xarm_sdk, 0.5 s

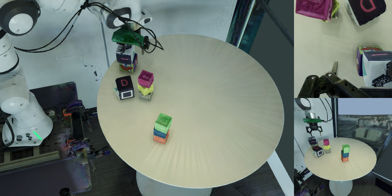R 507 195 187, 2 0 -100, -88 48 -2, 88. Camera 324 -791 1216, 14 56 -81, 97 -24 0
arm.set_servo_cartesian([506.9, 195.2, 186.8, -179.1, 0.8, -118.9])
arm.set_gripper_position(848)

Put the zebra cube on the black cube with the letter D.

arm.set_servo_cartesian([486.6, 240.3, 187.5, -180.4, -0.2, -115.1])
arm.set_gripper_position(846)
